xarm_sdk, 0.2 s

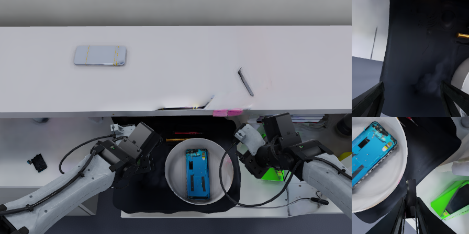R 293 -182 92, 30 31 -90, 71 -70 0, 17. L 280 146 96, 38 4 -93, 19 -98 4, 74. Camera 5 42 856, 49 -3 -87, -1 -100 3
right.set_servo_cartesian([292.8, -182.0, 92.1, 179.8, -25.6, 45.6])
right.set_gripper_position(145)
left.set_servo_cartesian([280.3, 146.2, 96.1, 177.8, -22.2, 12.0])
left.set_gripper_position(637)

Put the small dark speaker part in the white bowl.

right.set_servo_cartesian([303.7, -107.1, 93.7, 180.2, -26.6, 43.5])
right.set_gripper_position(107)
left.set_servo_cartesian([277.1, 225.3, 64.0, 180.3, -20.0, 12.7])
left.set_gripper_position(622)
